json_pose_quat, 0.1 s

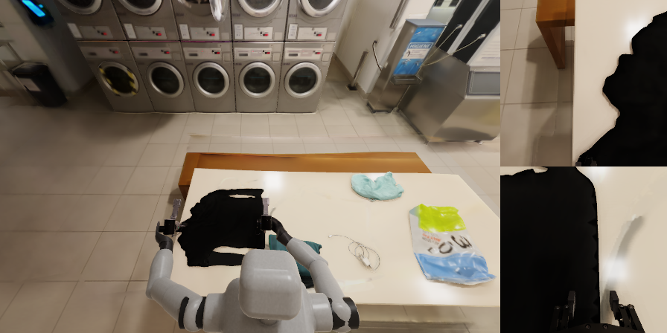R 560 -44 30, 50 -3 -87, -5 -100 0, 45. L 535 508 21, 50 6 -86, 2 -100 -6, 12. Camera -88 53 1289, 67 0 -74, 0 -100 0
{"right": {"position": [0.560, -0.044, 0.030], "rotation": [0.006, 0.965, -0.026, 0.259], "gripper": 0.045}, "left": {"position": [0.535, 0.508, 0.021], "rotation": [0.030, -0.965, -0.002, -0.260], "gripper": 0.012}}

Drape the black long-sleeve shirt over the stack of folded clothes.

{"right": {"position": [0.559, -0.046, 0.022], "rotation": [0.006, 0.966, -0.026, 0.258], "gripper": 0.046}, "left": {"rotation": [0.030, -0.965, -0.002, -0.261], "gripper": 0.000}}
